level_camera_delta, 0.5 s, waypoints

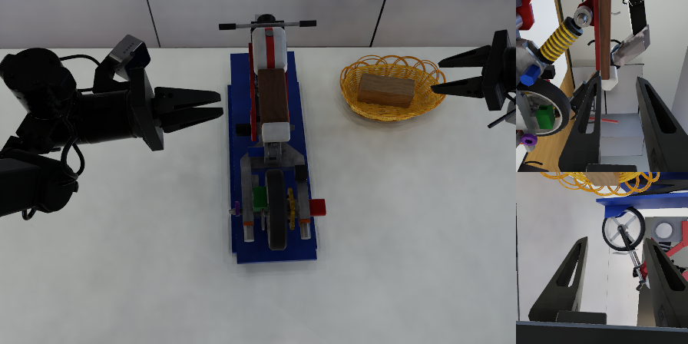R 276 550 435, -77 56 31, -37 0 -93, 46. L -58 458 318, 99 0 13, 0 -100 -5, 30. Camera 684, 0 89 45, 100 0 0

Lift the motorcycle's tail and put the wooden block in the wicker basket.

done
